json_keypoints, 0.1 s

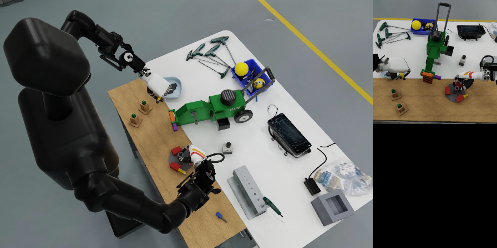R 332 -84 56, -58 65 -49, 79 60 -14, 24, tips -40 128 184, -44 174 203, -47 126 145, -65 132 133, -87 137 128. L 369 203 105, -18 -14 -97, 56 -83 2, 10, tips 36 114 196, 39 160 207, 41 119 149, 61 124 139, 84 127 136. Camera 92 -569 1270, 24 44 -86, 87 -49 0
{"right": {"points": [401.5, -161.9, 114.5, 314.4, -96.9, 59.2, 348.8, -70.7, 53.0], "thumb": [-40.4, 127.8, 184.4], "index": [-43.8, 174.1, 202.6], "middle": [-46.5, 125.7, 144.9], "ring": [-65.0, 131.6, 132.8], "little": [-87.4, 136.9, 128.4]}, "left": {"points": [389.9, 219.5, 222.3, 377.0, 191.0, 105.5, 360.6, 215.5, 105.1], "thumb": [36.4, 113.9, 195.8], "index": [38.8, 160.2, 207.0], "middle": [41.2, 119.0, 149.1], "ring": [61.3, 123.9, 139.3], "little": [84.2, 126.7, 136.2]}}

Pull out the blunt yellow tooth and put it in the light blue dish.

{"right": {"points": [401.6, -161.8, 114.4, 323.6, -89.7, 57.5, 339.4, -77.7, 54.7], "thumb": [-40.4, 127.7, 184.5], "index": [-43.8, 174.2, 202.6]}, "left": {"points": [416.1, 238.5, 215.2, 402.9, 217.2, 97.4, 390.5, 232.9, 97.7], "thumb": [36.4, 113.8, 195.8], "index": [38.8, 160.3, 207.0], "ring": [61.3, 123.9, 139.2]}}
